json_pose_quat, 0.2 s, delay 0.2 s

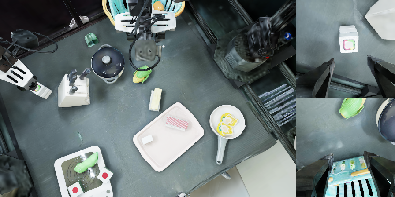R 160 -154 173, 0 0 -100, 47 88 0, 44. L 241 230 119, -1 1 -100, -88 -48 0, 50. Camera -112 -10 700, 21 -11 -97, -49 -87 0
{"right": {"position": [0.160, -0.154, 0.173], "rotation": [0.002, 0.244, 0.970, -0.001], "gripper": 0.044}, "left": {"position": [0.241, 0.230, 0.119], "rotation": [0.002, -0.859, 0.511, 0.009], "gripper": 0.050}}

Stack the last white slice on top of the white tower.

{"right": {"position": [0.160, -0.155, 0.173], "rotation": [0.002, 0.244, 0.970, -0.002]}, "left": {"position": [0.242, 0.230, 0.123], "rotation": [0.000, -0.861, 0.509, 0.003], "gripper": 0.051}}
